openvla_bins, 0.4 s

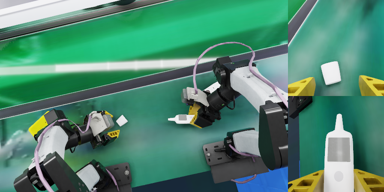R 163 74 801, -59 57 58, 2 -70 71, 31. L -108 100 837, 78 -21 59, 45 84 -30, 52. Camera 877, -9 -28 -96

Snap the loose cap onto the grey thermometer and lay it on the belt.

128 128 128 128 128 127 0 128 128 128 127 128 127 142
